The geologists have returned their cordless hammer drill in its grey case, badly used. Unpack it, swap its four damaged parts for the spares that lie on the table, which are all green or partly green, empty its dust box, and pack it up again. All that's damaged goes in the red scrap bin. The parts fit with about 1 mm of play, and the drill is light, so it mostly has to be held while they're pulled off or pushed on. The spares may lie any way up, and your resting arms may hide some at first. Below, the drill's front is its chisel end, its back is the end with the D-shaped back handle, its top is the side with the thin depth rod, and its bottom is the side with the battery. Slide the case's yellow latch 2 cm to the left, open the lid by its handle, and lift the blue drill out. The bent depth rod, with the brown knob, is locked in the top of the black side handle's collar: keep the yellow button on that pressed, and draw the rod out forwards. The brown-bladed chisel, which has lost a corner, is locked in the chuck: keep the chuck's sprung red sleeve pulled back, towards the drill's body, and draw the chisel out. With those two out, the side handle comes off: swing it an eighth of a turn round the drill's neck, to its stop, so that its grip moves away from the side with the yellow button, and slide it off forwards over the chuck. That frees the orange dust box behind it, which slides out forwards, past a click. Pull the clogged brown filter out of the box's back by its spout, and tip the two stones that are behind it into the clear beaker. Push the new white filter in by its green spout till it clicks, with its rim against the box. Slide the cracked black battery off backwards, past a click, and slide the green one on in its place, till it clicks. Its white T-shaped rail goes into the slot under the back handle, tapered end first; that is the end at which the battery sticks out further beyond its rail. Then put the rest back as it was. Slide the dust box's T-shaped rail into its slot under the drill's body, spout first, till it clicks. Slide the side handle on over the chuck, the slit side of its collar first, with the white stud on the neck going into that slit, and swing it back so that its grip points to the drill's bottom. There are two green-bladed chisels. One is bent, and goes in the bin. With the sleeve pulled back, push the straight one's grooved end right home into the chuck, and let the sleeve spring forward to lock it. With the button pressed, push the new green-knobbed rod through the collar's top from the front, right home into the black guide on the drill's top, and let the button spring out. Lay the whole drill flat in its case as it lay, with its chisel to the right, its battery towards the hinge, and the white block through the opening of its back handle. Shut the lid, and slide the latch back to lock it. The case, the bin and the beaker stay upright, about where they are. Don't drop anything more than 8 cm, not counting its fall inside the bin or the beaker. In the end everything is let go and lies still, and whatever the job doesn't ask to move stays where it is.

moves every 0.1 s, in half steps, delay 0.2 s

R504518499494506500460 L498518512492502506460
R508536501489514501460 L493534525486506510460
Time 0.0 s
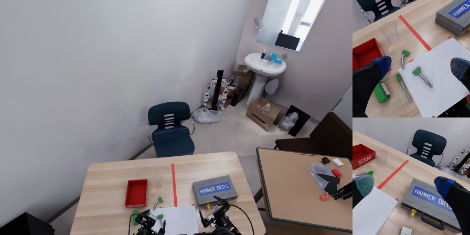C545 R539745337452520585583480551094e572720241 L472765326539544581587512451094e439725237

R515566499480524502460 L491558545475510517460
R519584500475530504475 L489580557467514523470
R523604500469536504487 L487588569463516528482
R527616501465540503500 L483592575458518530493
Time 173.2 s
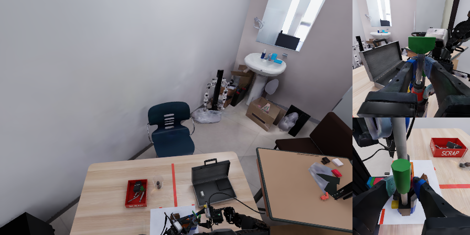C545 R521771322403525495495500600024e590719292 L523752321580478555557500418009e448744254

R501504496
R501504498 L500492500499500504491
R501504498 L500482500496500505491
R499504496 L502474501
R501504496 L501472498499500502491
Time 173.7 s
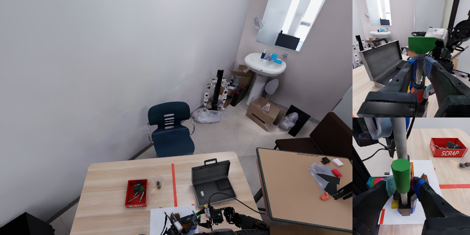C545 R521771322403525495495500600024e590719293 L523751321581480555557501418009e448744254

R501504498 L499486497
R501504498 L498494499
R501504498
R501504498
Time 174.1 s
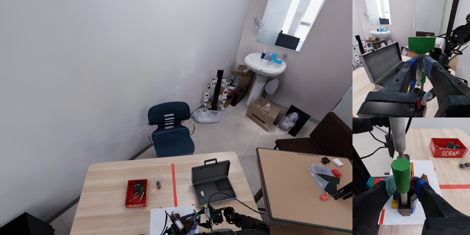C545 R521771322403525495495500600024e590720293 L524748321581481555556501417009e447743253

R501502498
R501502498
R501504498
R501504498
R501504498
R501504498 L497506501
R501504498 L496512501
R501504498 L496512501
L498514499
R501504498 L500516500
R501504498 L500514500
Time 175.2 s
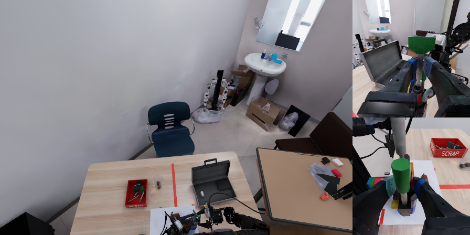C545 R521771322403525495495500600024e590720293 L523750321581481556557500418009e447743253

R501504498 L499512502
R501504496 L501516503
R501504498 L502516501
R501504498 L502520501
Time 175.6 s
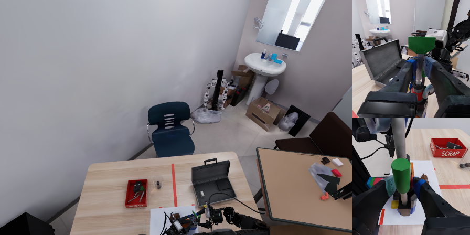C545 R521771322403525495495500600024e590720293 L522752321581480556557500418009e447743253

R501504498 L502522501
R501504498 L502522501
R501504498 L500522500
R503504499 L499518502
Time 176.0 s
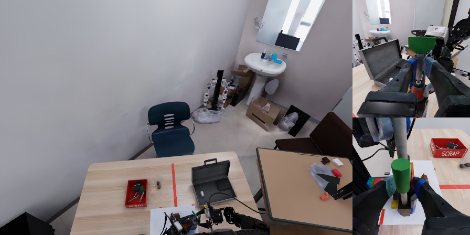C545 R521771322403525495495500600024e590720293 L522754321581480555556500417009e448744254

R503504499 L499518502
R503504499 L499518502
R503504499 L502522501
R503504499 L502524501
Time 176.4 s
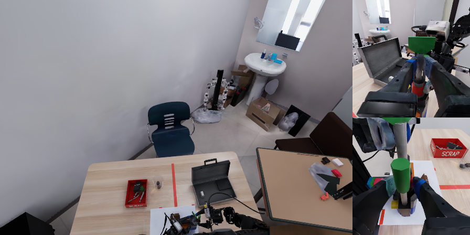C545 R521771322403525495495500600024e590720293 L522756321581479555556499417009e448744255

R503504499 L501530503498498506491
R503504499 L500500500500500500491
R503504499 L500500500500500500491
R503504499
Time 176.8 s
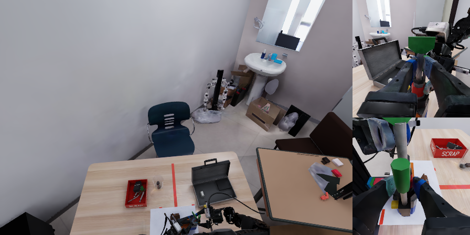C545 R521771322403525495495500600024e590720293 L522756321580476555556499417009e449745255

R503504499
R503504499
R503504499 L500510500
R503504499 L500516500
R503504499 L500516500
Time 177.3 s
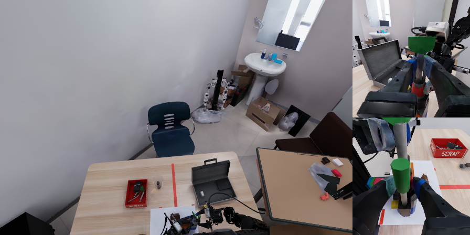C545 R521771322403525495495500600024e590720293 L522756321580476555556499417009e449745255

R503504499 L500522500
R503504499 L501528503
R503504499 L501530503498500506491
R503504499 L501536503495498509491
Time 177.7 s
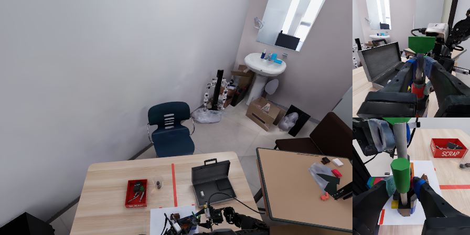C545 R521771322403525495495499600024e590720293 L522756321580472554556499417009e449745256

R503504499 L500500500500500500491
L500500500
hold
hold
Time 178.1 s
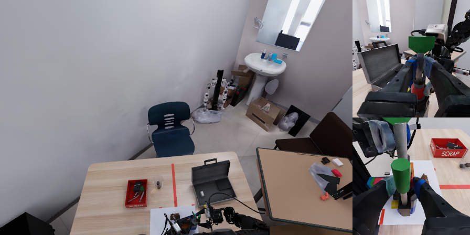C545 R521771322403525495495500600024e590720293 L522756321579470553556499417009e450746257

hold
L500510500
L500516500
L500518500
L500524500
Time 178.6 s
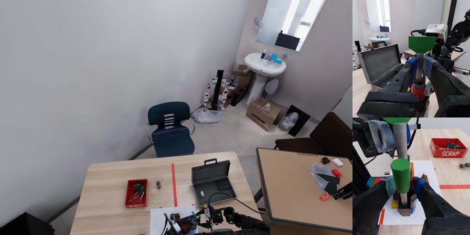C545 R521771322403525495495500600024e590720293 L522756321579469553555499417009e450746257

L500530500
L503532499496500505491
L502536501496498507491
L502542501492498510491
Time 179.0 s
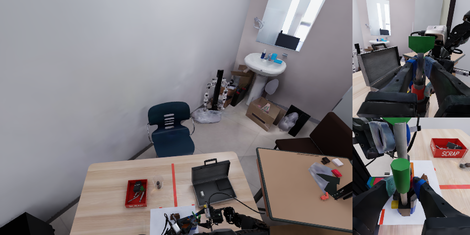C545 R521771322403525495495500600024e590720293 L522756321578465552555499417009e451746258

L502546501492500512491
L503550499491500514491
L500500500500500500491
hold
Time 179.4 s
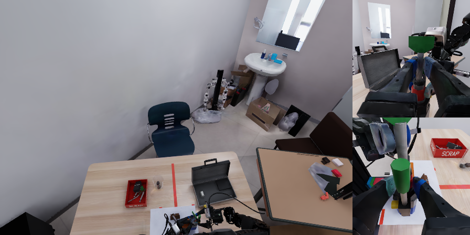C545 R521771322403525495495500600024e590720293 L522756321577462552555499417009e452747259

L500504500
L500504500
hold
hold
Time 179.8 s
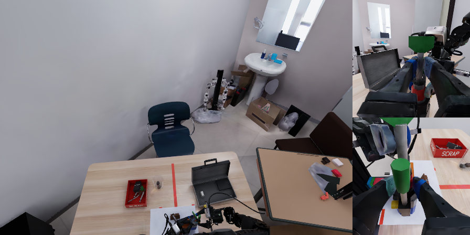C545 R521771322403525495495500600024e590720293 L522756321577463552555499417009e452747259

hold
L501488498499500504491
L501476498494498511491
L501466498491498514491
R503504499 L501454498492500512491
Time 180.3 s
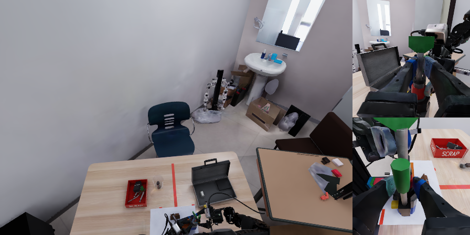C545 R521771322403525495494499600024e590720293 L523757321579468553556499417009e451746258

R504502501 L502446501497500508491
R504502501 L502442501502500501491
R506504502 L502446501504500493491
R504502501 L502464501505500491491
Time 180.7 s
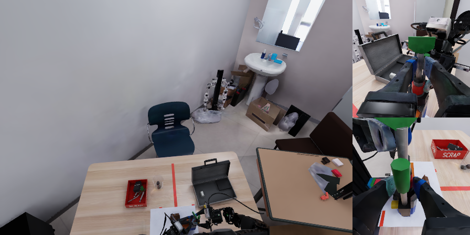C545 R520771321403525494494500600024e590720293 L522754320581485556557500418010e447743253

R504502501 L504490501
R504502501 L502496501
R504502501 L502494501
R504502501 L502494501
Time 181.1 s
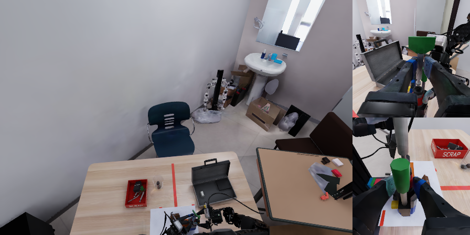C545 R520771322403525495494500600024e590720293 L523749321581481556557500418009e446743253

L502496501
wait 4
L500504500
L499512497
L499514497
L498516499
L500516500
L499516502
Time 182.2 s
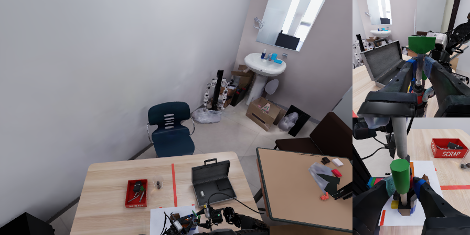C545 R520771322403525495494500600024e590720293 L522750320580480556557499418009e447743253

L499514502
L499516502
L502516501
L502516501
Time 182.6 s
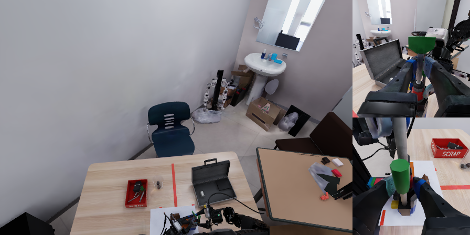C545 R520771322403525495494500600024e590720293 L522753320580480556557499418009e447743253

L500516500
L500516500
L499516502
L502518501
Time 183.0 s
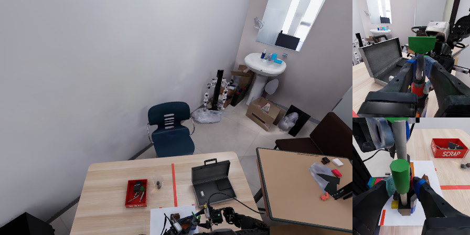C545 R520771322403525495494500600024e590720293 L522756320580480556557499418009e448744254

L501520503
L499526502498500506491
L500530500497500508491
L500500500500500500491
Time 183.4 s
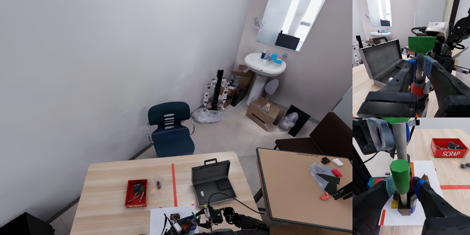C545 R520771322403525495495500600024e590720293 L522756320580476555557499418009e448744255

hold
hold
L500504500
L500504500
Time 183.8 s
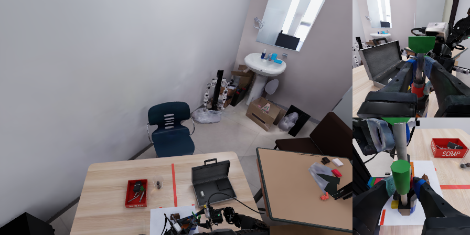C545 R520771322403525495495500600024e590720293 L522756320580475555557499418009e449745255

hold
hold
L500510500
L500514500
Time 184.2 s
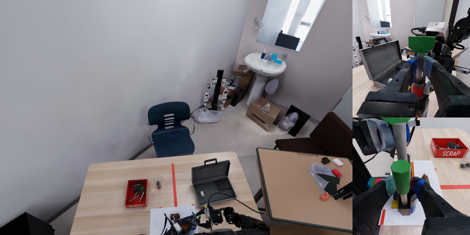C545 R520771322403525495495500600024e590720293 L522756320580476555557500418009e449745255

L500514500
L500520500
L500526500
L500526500
L500532500496500505491
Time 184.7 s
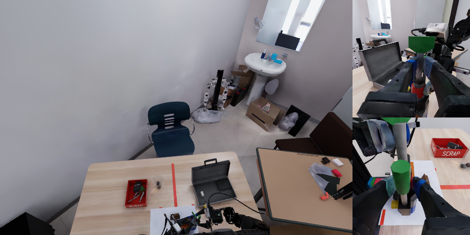C545 R520771322403525495494500600024e590720293 L522756320579472555557499418009e449745256

L500536500496500507491
L500538500495500509491
L500542500494500511491
L500500500500500500491
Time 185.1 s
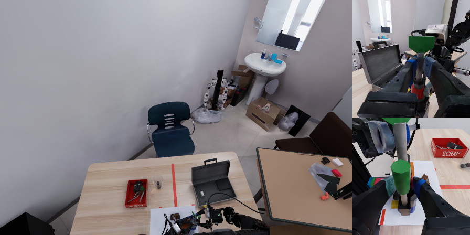C545 R520771322403525495494500600024e590720293 L522756320578469554557499417009e450746257

hold
hold
L500504500
L498504499
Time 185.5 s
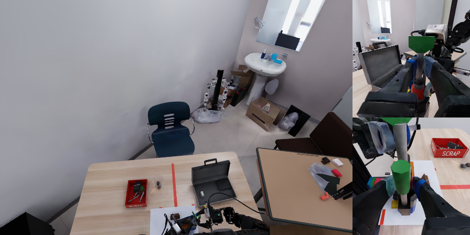C545 R520771322403525495495500600024e590720293 L522756320578469554556499417009e450746257

L500510500
L501516498
L501518498
L500524500
L499528502
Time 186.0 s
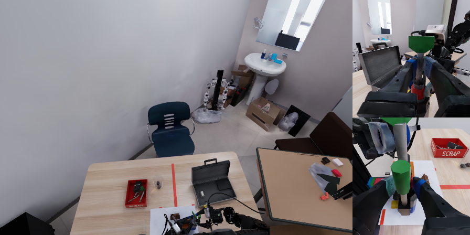C545 R520771322403525495495500600024e590720293 L522756320578467553556499417009e451746257

L497532501
L499538502496500507491
L500542500495500509491
L500546500494500511491
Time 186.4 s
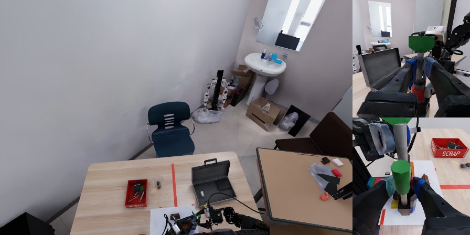C545 R520771322403525495495500600024e590720293 L522756320577463552556499417009e452747259

L501550498492500512491
L500500500500500500491
L500500500500500500491
hold
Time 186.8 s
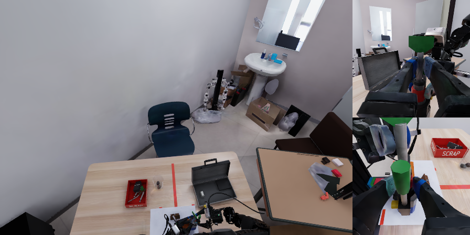C545 R520771322403525495495500600024e590720293 L522756320576459552556499417009e452747260

hold
hold
hold
L500488500499500504491
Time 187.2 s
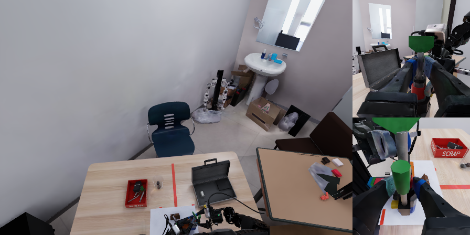C545 R520771322403525495494500600024e590720293 L522757321576462552556499417009e452747259

L500480500495500509491
L501470498492500512491
L499462497494500511491
L499452497496500507491
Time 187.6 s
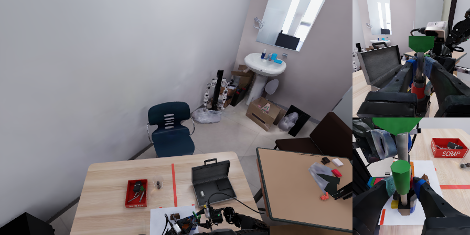C545 R520771322403525495494500600024e590720293 L523757321579472554556500417010e450746257

L501446498499500504491
L503468499495500509491
L500474500496500507491
L498482499
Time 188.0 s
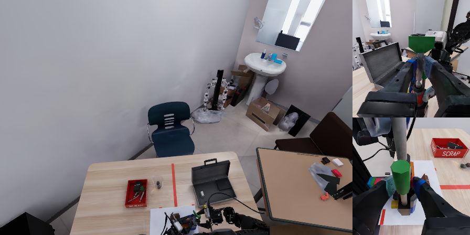C545 R520771322403525495494500600024e590720293 L523750321581479555557501418009e447744254

L498490499
hold
hold
L498504499
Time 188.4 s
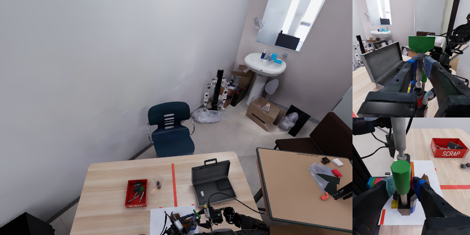C545 R520771322403525495494500600024e590720293 L523748321581481556557501418009e446743253

L496510499
L496510499
L497512501
L499514502
L500512500
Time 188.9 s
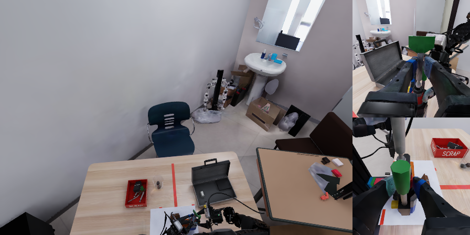C545 R520771322403525495494500600024e590720293 L522750320581481556557500418009e446743253

L500510500
L502514501
L502516501
L502520501
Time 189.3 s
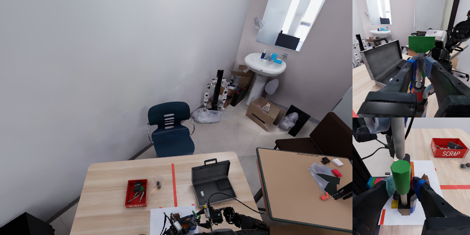C545 R520771322403525495494500600024e590720293 L522751320580479556557500418009e446743253

L502526501
L502528501496502507491
L502532501495502509491
L500500500500500500491
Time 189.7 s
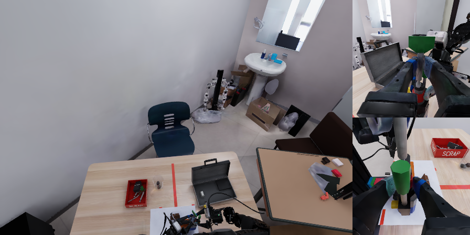C545 R520771322403525495494500600024e590720293 L522751321580476555557500418009e447744254

L500500500
hold
L500504500
hold
L501494498497500503491
L500484500496500505491
L501480498496500505491
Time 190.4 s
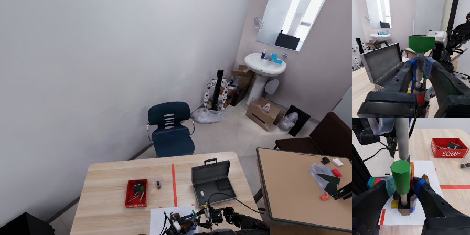C545 R520771322403525495494500600024e590720293 L522751321580477555556500417009e447744254

L500474500499500504491
L497482501
L497490501
hold
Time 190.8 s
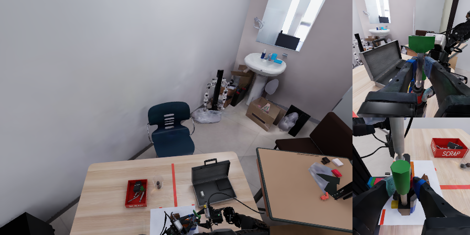C545 R520771322403525495494500600024e590720293 L522749320581482555556500417009e446743253

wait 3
L501502503
L503508503
L503508503
L503510503
L502510505
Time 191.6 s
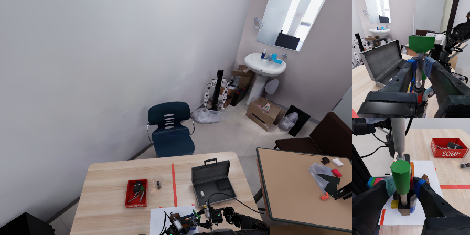C545 R520771322403525495494500600024e590720293 L522750320581483555556500417009e446743253

L503510503
L501510503
L502514501
L504516501
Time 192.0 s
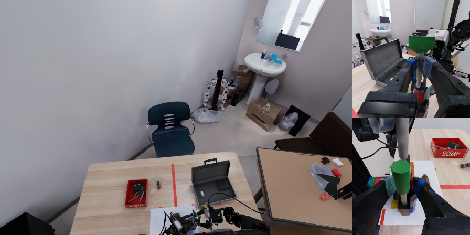C545 R520771322403525495494500600024e590720293 L522751321581481556557500418009e446743254

L504520499
L503526499
L503528499
L504532499496500505491
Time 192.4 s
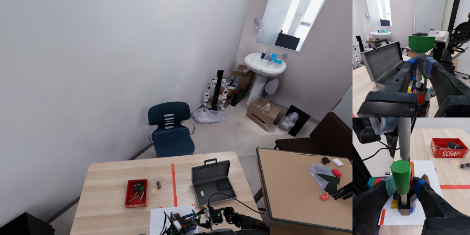C545 R520771322403525495494500600024e590720293 L522751321580477555557500418009e447744254

L500500500500500500491
L500500500500500500491
hold
hold
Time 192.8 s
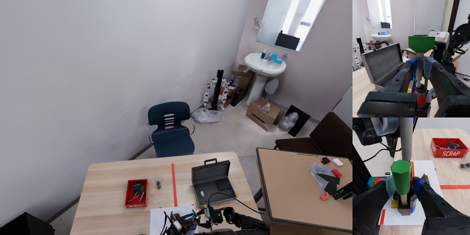C545 R520771322403525495494500600024e590720293 L522751322580476555557500418009e448744255

hold
hold
L503494499497500503491
L503486499496500505491
